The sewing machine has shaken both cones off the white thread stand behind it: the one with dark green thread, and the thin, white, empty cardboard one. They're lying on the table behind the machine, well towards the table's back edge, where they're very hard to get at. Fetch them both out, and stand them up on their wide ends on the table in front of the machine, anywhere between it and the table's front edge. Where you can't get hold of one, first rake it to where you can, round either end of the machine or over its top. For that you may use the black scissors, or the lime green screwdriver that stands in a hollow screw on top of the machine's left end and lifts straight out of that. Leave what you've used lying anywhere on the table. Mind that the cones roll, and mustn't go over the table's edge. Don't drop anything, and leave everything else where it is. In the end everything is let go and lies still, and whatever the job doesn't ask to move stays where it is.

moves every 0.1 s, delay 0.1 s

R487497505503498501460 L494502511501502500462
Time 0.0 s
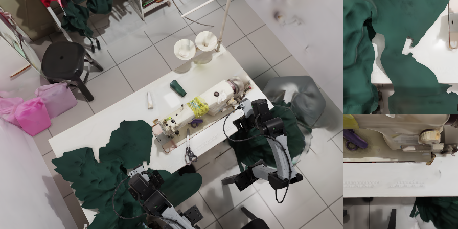C573 R582811340474589538584501555098 L468812268474589537583501556098

R475493511505495501460 L489503522503503501462
R455488516509492503467 L481506541506505501482
R441482520512491505485 L479508553508508501500
R432475515514491508493 L479511562509510501500
R430473510513492509500 L481512565509511501500
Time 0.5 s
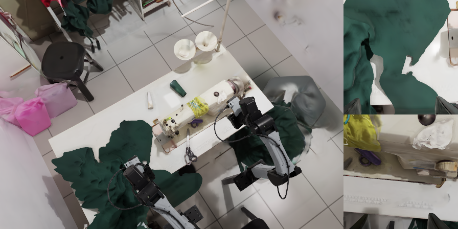C573 R563809346464583542575498566045 L459817283474587543586500551061

R430473502512492510500 L484512567510511501500
R429474498511493510500 L486511568511511501500
R430474490510493511500 L489510569512512501500
R430473486509493513500 L492511569512512501500
R433473479508494514500 L496514569512513501500
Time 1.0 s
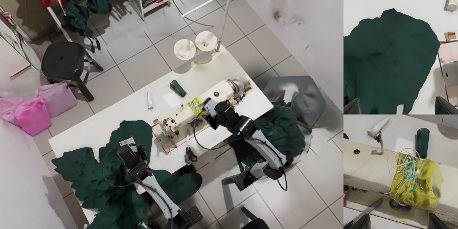C573 R532801343447571546563497578045 L451828311480581555592496540061

R435473475507494514500 L499517569512513502500
R443475473505495513500 L502519568512513502500
R450477474504496512500 L505521567512514501500
R465480481503498510500 L509523565512514501500
R475482486503499508500 L512525564512514501500
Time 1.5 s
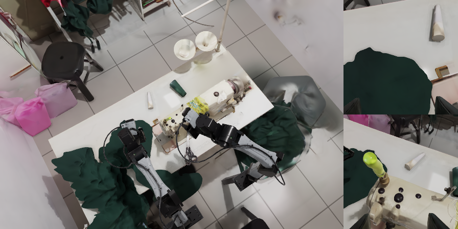C573 R507796331433560542554500584045 L450842338487573567596493525061

R487485495502501506500 L517528562511515501500
R492486499502502505500 L520530560511515501500
R495487502502502505500 L523532557512515502500
R495487501502501504500 L526534554512515502500
R496488500501501504500 L527531546510514501500
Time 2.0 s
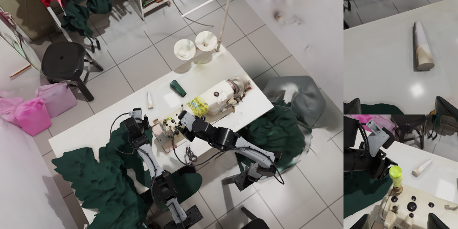C573 R505794330431558543554501584045 L457860361498563578599493509061

R496489500501501504500 L526527539509513501500
R497492500501500503500 L520515530508511501500
R498495500 L514505524508509501500
R499497500 L508494517507506502500
R499498500 L504489513506505502500
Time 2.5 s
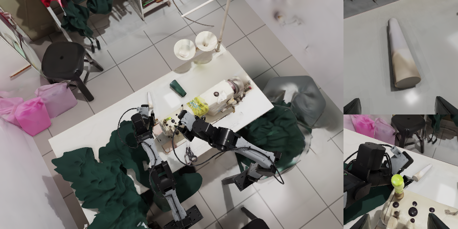C573 R504792330430556544554502584045 L464873370506559580600491499061

L503487510505504502500
L503488510505504502500
L503490509505504502500
L503489509505503502500
L502492507503503501500
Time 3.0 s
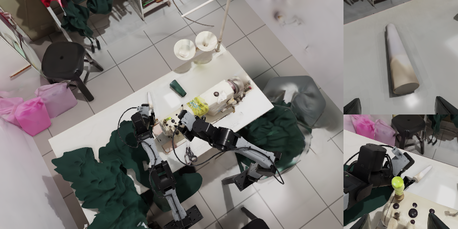C573 R504792330430556544554502584045 L464871372507557582600492497061

L502496505
L501499502
L501503499
L501504499
L501503499
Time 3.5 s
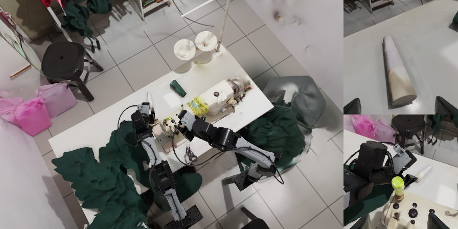C573 R504792330430556544554502584045 L464869374508555583600493494061

L500502499
hold
hold
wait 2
R494505504 L501508507501500501500
R488510507 L503516514501502502500
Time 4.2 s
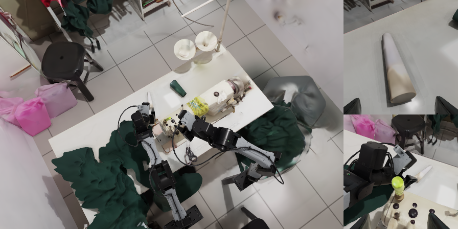C573 R503791330429555544554502584045 L465870374509556583600493494061

R484515510 L506525519500503503500
R484519511 L507527521500503504500
R484518512 L505519518501502504500
R484517512 L502512515501501503500
R487515511 L498506513502499503500
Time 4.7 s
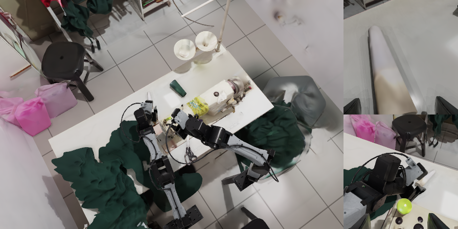C573 R495797333429555544554502584045 L468881381512556582599494489061

R490511510 L497505512501498502500
R496504507 L497508510
R500499506 L498509509
R502497505 L498507506
R502497505 L497504503
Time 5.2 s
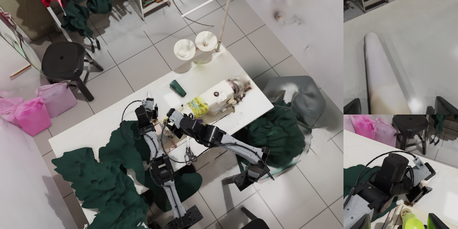C573 R492801335430556544554501584045 L469883385512555582599496489061

R502497505 L496501501
R502497505 L496501500
R502498504 L496501500
R501500502 L496502500
R501500501500500500493 L497501500500498501493
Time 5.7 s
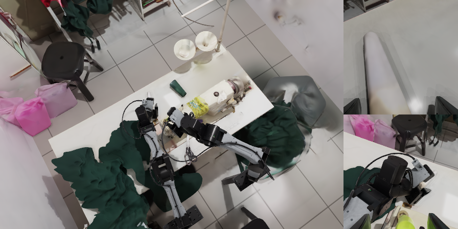C573 R493800336430556544554501584045 L468883385511555583599496489061

R500500500500500500493 L498501500500499500493
R500500500500500500486 L499501500500499500486
R500500500500500500486 L500501500500500500486
R500500500500500500486 L500501500500500500486
R500500500500500500486 L500501500500500500486
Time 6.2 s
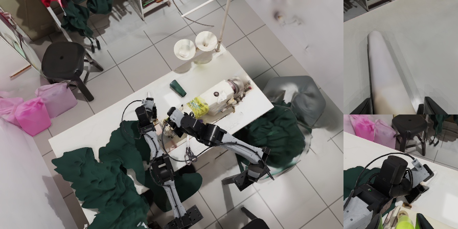C573 R493800336430556544554501584023 L467884385510556582599497490038

R500500500500501500487 L500500500500500500486
R500500500500501500490 L500500500500500500486
R500500500500500500492 L500500500500500500486
R500500499500500500492 L500500500500500500486
R499500498499500500495 L500500500500500500493
